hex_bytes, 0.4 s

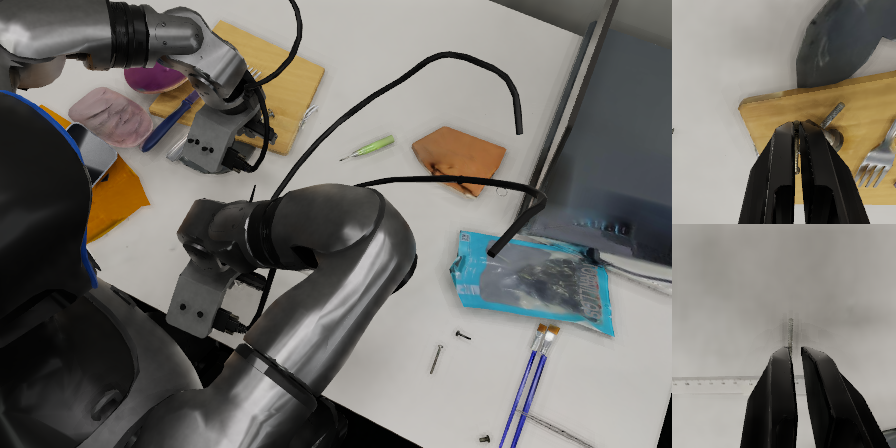R -122 717 198, -1 100 0, -92 -1 40, 7. L -110 705 391, 8 99 11, -85 1 53, 3. Camera 756, 0 94 35, 100 0 0

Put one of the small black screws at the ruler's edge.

801800813800800800E5B809807811800800800FFF
